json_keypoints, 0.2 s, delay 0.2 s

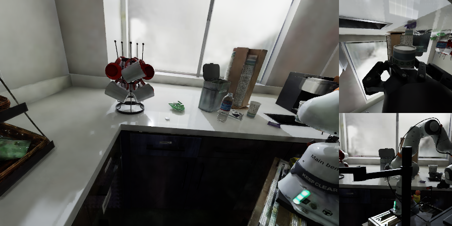R 468 81 124, 26 97 0, -97 26 5, 72. Camera -655 160 392, 68 60 -42, 70 -71 11
{"arm": {"points": [437.0, -34.7, 123.6, 512.0, 69.5, 121.4, 423.7, 93.0, 126.1]}}

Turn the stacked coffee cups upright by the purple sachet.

{"arm": {"points": [439.5, -39.8, 74.2, 514.1, 64.8, 72.9, 425.6, 87.9, 75.9]}}
